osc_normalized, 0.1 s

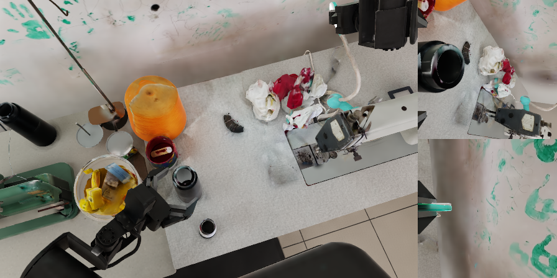R 545 -396 299, 68 -17 -72, -12 -98 12, 9. L 300 53 148, 42 -79 -44, -88 -47 0, 92. Camera 157 31 822, 33 -10 -94, -29 -96 0

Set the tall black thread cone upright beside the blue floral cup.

[-0.008, 0.038, 0.014, -0.034, -0.020, 0.049, 1.00, -0.032, 0.063, 0.052, 0.000, 0.000, 0.000, -0.73]
